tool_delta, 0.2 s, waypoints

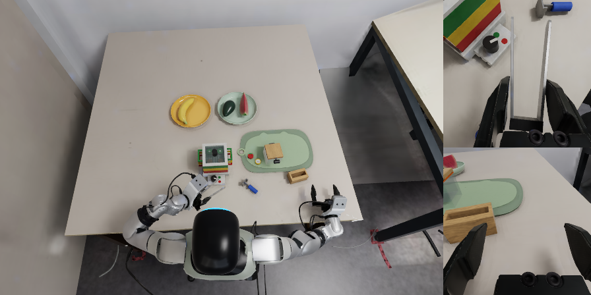R 404 1039 366, -2 7 100, 100 6 1, 82. L -72 992 322, 57 69 43, 60 0 -80, 36. Camera 1095, -1 88 47, 100 1 0

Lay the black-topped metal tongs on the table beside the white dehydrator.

R500500500 L495533556486499513497
